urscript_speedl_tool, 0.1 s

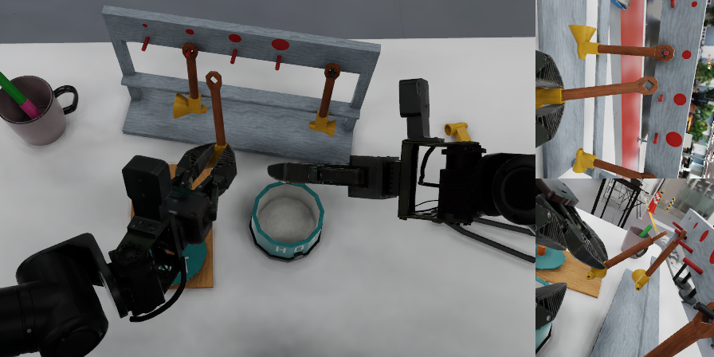R 41 735 343, -86 45 26, 52 77 38, 40. L -48 764 388, 34 36 87, 94 -20 -29, 18. Camera 865, 3 91 41, 100 -3 0

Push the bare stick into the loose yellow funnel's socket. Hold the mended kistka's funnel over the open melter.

speedl(in_tool([0.000, 0.000, 0.000, 0.00, 0.00, 0.00]), a=5) # right
rq_move(148) # right
speedl(in_tool([-0.014, 0.006, 0.023, 0.04, 0.07, 0.05]), a=5) # left
rq_move(255) # left
